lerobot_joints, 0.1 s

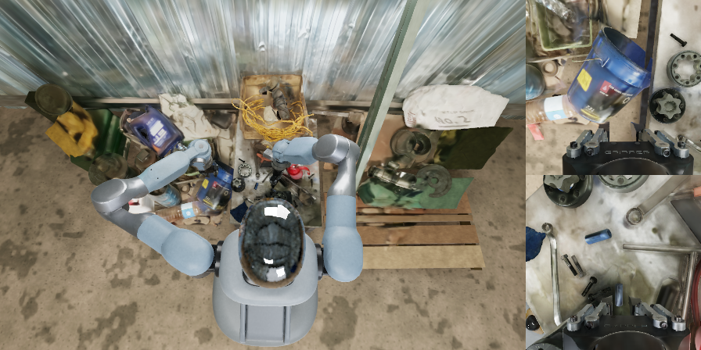R joints 35 86 -118 73 110 -41 -20, 406 -36 49, -27 9 -96, 81 -52 -27, 24. L joints -23 -28 70 -103 -155 40 -67, 411 282 162, -1 0 -100, 7 -100 0, 30. Camera -26 18 1388, 35 1 -94, 3 -100 0
{"right_j1.pos": 34.9, "right_j2.pos": 85.5, "right_j3.pos": -117.5, "right_j4.pos": 72.7, "right_j5.pos": 109.9, "right_j6.pos": -40.8, "right_j7.pos": -19.8, "right_grip.pos": 23, "left_j1.pos": -22.5, "left_j2.pos": -28.5, "left_j3.pos": 70.0, "left_j4.pos": -102.6, "left_j5.pos": -154.8, "left_j6.pos": 39.7, "left_j7.pos": -67.2, "left_grip.pos": 29}

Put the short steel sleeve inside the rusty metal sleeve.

{"right_j1.pos": 32.8, "right_j2.pos": 86.0, "right_j3.pos": -118.4, "right_j4.pos": 69.9, "right_j5.pos": 105.9, "right_j6.pos": -39.6, "right_j7.pos": -24.9, "right_grip.pos": 22, "left_j1.pos": -22.5, "left_j2.pos": -28.5, "left_j3.pos": 70.0, "left_j4.pos": -102.6, "left_j5.pos": -154.8, "left_j6.pos": 39.7, "left_j7.pos": -67.2, "left_grip.pos": 29}
